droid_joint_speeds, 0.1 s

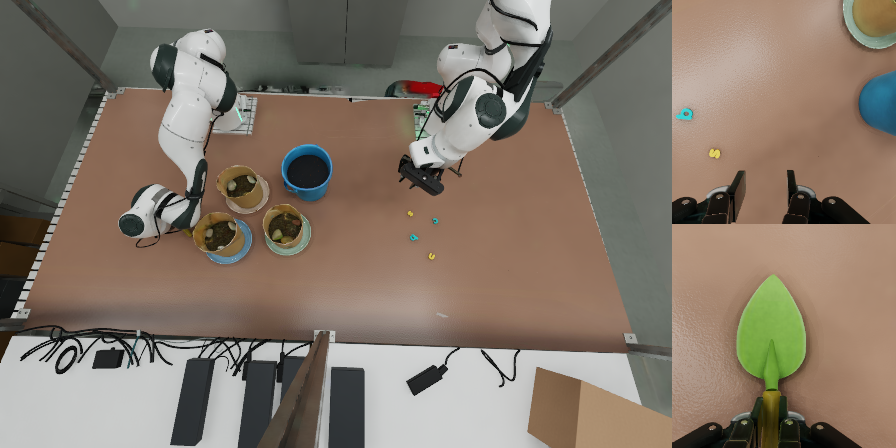R joints -139 -57 125 -103 32 118 107, 543 -659 22, -35 -24 -91, -71 70 8, 17. L joints -10 -3 -13 -119 -14 116 12, 478 261 312, -4 -21 -98, -49 -85 20, 39. Camera 875 27 1047, -31 0 -95, -3 100 1

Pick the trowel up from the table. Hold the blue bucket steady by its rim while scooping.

[0.00, -0.03, 0.02, 0.01, 0.01, 0.02, 0.03, 1.00, 0.00, 0.00, 0.00, 0.00, 0.00, 0.00, 0.00, 0.57]
